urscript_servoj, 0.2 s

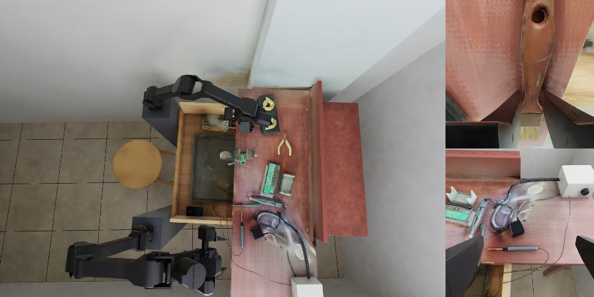R joints 0 70 73 -44 0 0, 351 -313 282, 76 -1 -65, 0 -100 1, 86. L joints -14 135 108 -67 -20 76, 440 263 14, 2 35 -94, -100 1 -2, 14. Camera 346 -103 1041, -1 18 -98, 100 2 0
servoj([-0.0066, 1.2132, 1.2782, -0.7724, 0.0018, -0.0068]) # right
rq_move(1) # right
servoj([-0.2389, 2.3639, 1.8917, -1.1662, -0.3505, 1.3210]) # left
rq_move(213) # left

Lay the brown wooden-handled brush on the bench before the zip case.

rq_move(0) # right
servoj([-0.2442, 2.3391, 1.9012, -1.2013, -0.3499, 1.3151]) # left
rq_move(182) # left
